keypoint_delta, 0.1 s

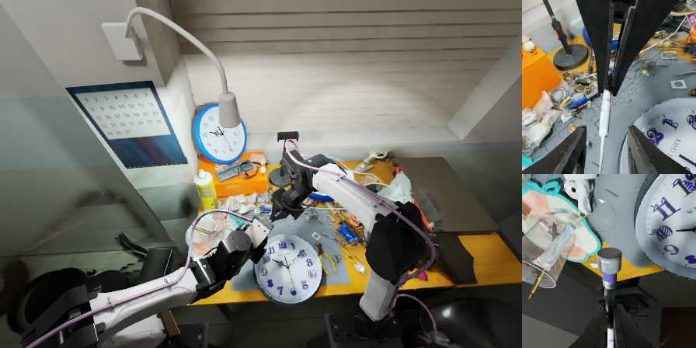R 41 639 356, -53 83 -19, 69 29 -67, 4. L 5 642 316, 51 40 76, 77 17 -62, 27. Camera 822, 0 76 65, 100 0 0

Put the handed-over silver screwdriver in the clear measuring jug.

R500500500503502497497499503 L504490507508493497501493503
